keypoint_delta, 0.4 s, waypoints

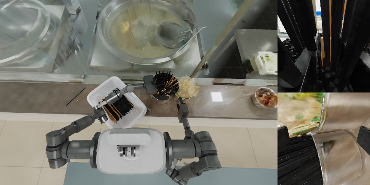R 379 1190 370, -2 40 92, 1 92 -40, 94. L 225 1054 499, 98 10 17, 17 0 -99, 19. Camera 1335, 0 93 36, 100 0 0

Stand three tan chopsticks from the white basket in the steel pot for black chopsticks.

R501498501 L500513500499500503501500495
